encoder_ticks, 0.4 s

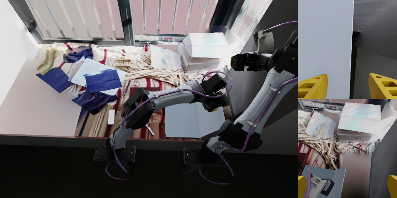R joints -35 82 119 -86 -35 -33, 287 -313 423, 77 17 -62, 21 -98 -1, 89. L joints -64 117 102 -31 16 -74, 202 -287 190, 5 -72 -69, 5 -69 72, 43. Camera -198 45 907, 51 2 -86, 4 -100 0
1653,2986,3399,1074,1651,1673,89,1320,3376,3207,1697,2229,1202,43

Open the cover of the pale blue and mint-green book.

1652,2983,3393,1075,1652,1673,90,1282,3560,3309,1782,2192,1163,42
